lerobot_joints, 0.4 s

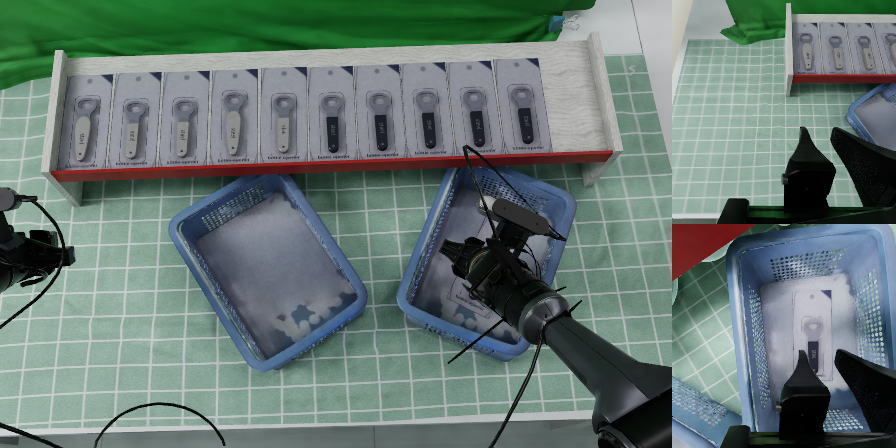R joints 27 95 -50 -28 39 75, 319 -213 68, 34 -16 -93, -48 -88 -2, 39. L joints 26 75 -57 -22 46 36, 321 387 198, 55 -1 -83, 0 -100 1, 33. Camera 28 11 1024, 35 -1 -94, -2 -100 0
{"right_j1.pos": 26.8, "right_j2.pos": 95.4, "right_j3.pos": -49.9, "right_j4.pos": -27.9, "right_j5.pos": 38.7, "right_j6.pos": 75.0, "right_grip.pos": 39, "left_j1.pos": 26.0, "left_j2.pos": 74.8, "left_j3.pos": -56.8, "left_j4.pos": -21.9, "left_j5.pos": 46.3, "left_j6.pos": 36.0, "left_grip.pos": 34}

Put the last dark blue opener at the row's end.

{"right_j1.pos": 28.1, "right_j2.pos": 97.6, "right_j3.pos": -47.2, "right_j4.pos": -31.2, "right_j5.pos": 37.3, "right_j6.pos": 80.2, "right_grip.pos": 40, "left_j1.pos": 26.0, "left_j2.pos": 74.8, "left_j3.pos": -56.8, "left_j4.pos": -21.9, "left_j5.pos": 46.3, "left_j6.pos": 36.0, "left_grip.pos": 34}
